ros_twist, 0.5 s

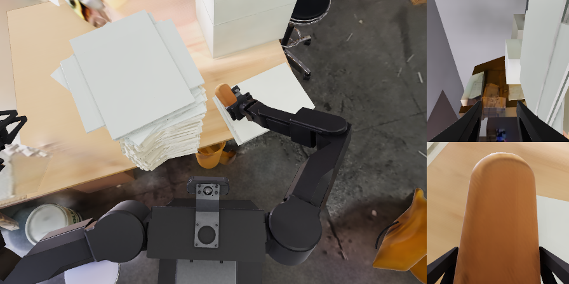R 536 -88 77, 52 46 -72, 66 -75 0, 75. L 256 481 565, 56 -83 0, 0 0 -100, 34. Camera 0 -14 1223, 30 1 -95, 3 -100 0

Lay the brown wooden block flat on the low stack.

right_twist: {linear: {x: 0.010, y: -0.142, z: 0.002}, angular: {x: 0.01, y: 0.00, z: -0.10}}
right_gripper: {position: 0.035}
left_twist: {linear: {x: 0.000, y: 0.000, z: 0.000}, angular: {x: 0.00, y: 0.00, z: 0.00}}
left_gripper: {position: 0.035}
